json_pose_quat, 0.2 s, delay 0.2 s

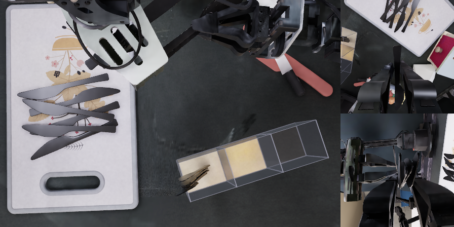R 30 -50 222, 13 99 0, -1 0 -100, 14. L -2 63 239, 0 0 -100, 78 62 0, 10. Camera -116 -2 709, 7 -2 -100, 0 -100 2
{"right": {"position": [0.030, -0.050, 0.222], "rotation": [0.707, -0.705, 0.048, -0.041], "gripper": 0.014}, "left": {"position": [-0.002, 0.063, 0.239], "rotation": [0.001, 0.435, 0.900, -0.002], "gripper": 0.010}}

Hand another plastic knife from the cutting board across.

{"right": {"position": [0.030, -0.049, 0.222], "gripper": 0.041}, "left": {"position": [-0.002, 0.045, 0.239], "gripper": 0.003}}
